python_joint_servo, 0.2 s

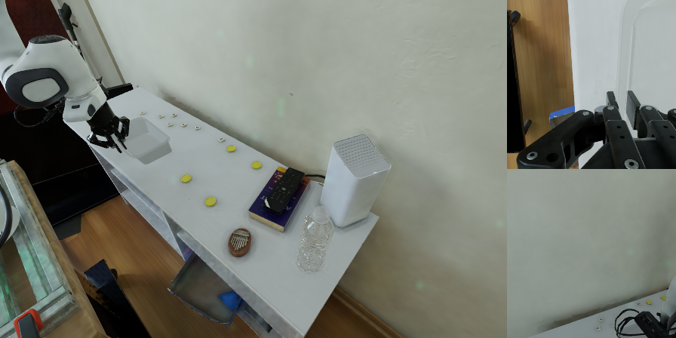R joints 37 35 4 -149 43 191 86, 337 205 57, 10 0 -100, 100 2 10, 16. Camera 191 -573 577, 50 51 -70, 70 -72 -3
arm.servo_j([0.653, 0.615, 0.075, -2.593, 0.755, 3.334, 1.510])
arm.gripper.move(0.016)

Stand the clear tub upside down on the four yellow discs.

arm.servo_j([0.677, 0.596, 0.051, -2.596, 0.764, 3.303, 1.510])
arm.gripper.move(0.000)
